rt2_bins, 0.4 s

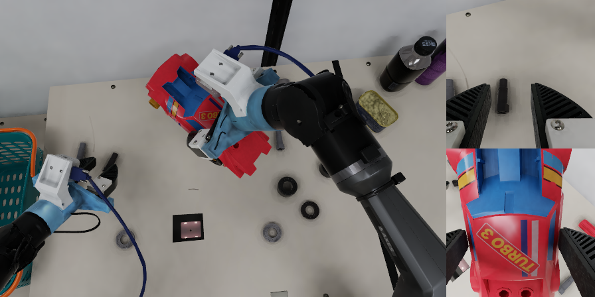R 408 -52 227, 39 44 -81, 73 -68 -2, 94. L 386 204 74, 70 -35 -62, -43 -90 2, 40. Camera 169 -44 723, 33 -3 -94, -11 -99 -1

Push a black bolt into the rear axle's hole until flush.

0 128 128 128 128 128 128 112 128 130 116 130 128 129 147
